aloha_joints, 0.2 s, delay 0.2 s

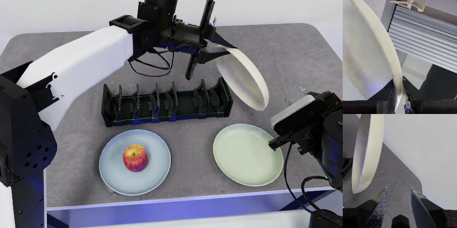R joints 56 30 37 -30 59 -28, 232 -245 265, 96 -10 -24, 11 -70 71, 29. L joints -36 117 108 -16 52 -88, 365 -143 285, -4 -96 -27, 34 -27 90, 6. Camera -41 25 607, 59 -5 -80, -8 -100 0
[-0.634, 2.048, 1.880, -0.273, 0.903, -1.541, 0.07, 0.982, 0.524, 0.644, -0.517, 1.022, -0.487, 0.34]

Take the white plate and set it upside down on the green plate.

[-0.750, 1.872, 1.497, 0.096, 0.659, -1.581, 0.00, 0.695, 0.562, 0.766, -0.773, 0.687, -0.568, 0.35]
